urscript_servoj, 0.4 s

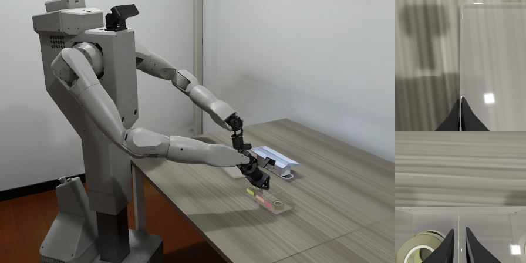R joints -44 -8 46 46 -12 -33 31, 782 39 47, 39 50 -77, 78 -62 0, 12. L joints 38 54 -64 -81 37 39 27, 603 299 16, 27 -31 -91, -74 -68 1, 2. Camera 1060 -1587 901, -33 88 -34, 94 35 0
servoj([-0.7724, -0.1478, 0.8074, 0.7978, -0.2070, -0.5771, 0.5498]) # right
rq_move(221) # right
servoj([0.6597, 0.9409, -1.1152, -1.4205, 0.6517, 0.6851, 0.4705]) # left
rq_move(250) # left

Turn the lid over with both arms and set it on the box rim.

servoj([-0.7681, -0.1538, 0.8037, 0.8098, -0.2089, -0.5709, 0.5488]) # right
rq_move(219) # right
servoj([0.6647, 0.9405, -1.1153, -1.4189, 0.6483, 0.6865, 0.4790]) # left
rq_move(255) # left
